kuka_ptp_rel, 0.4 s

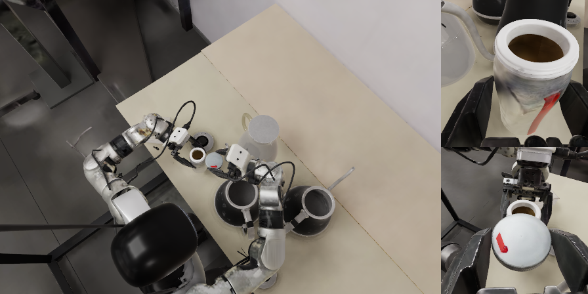R joints -90 -20 54 31 51 16 74, 242 128 201, -49 78 -40, 85 53 -2, 50. L joints 12 64 23 -10 -46 12 -73, 216 186 128, 34 -86 -39, -93 -38 3, 50. Camera 102 -88 996, 21 29 -94, 81 -59 0

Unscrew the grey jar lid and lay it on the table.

R: PTP_REL {A1 7.41, A2 -13.32, A3 -3.55, A4 -12.05, A5 4.74, A6 2.05, A7 -3.18}
R: GRIP(8.8)
L: PTP_REL {A1 7.55, A2 -1.74, A3 9.85, A4 4.12, A5 -0.52, A6 -0.64, A7 -2.31}
L: GRIP(7.8)
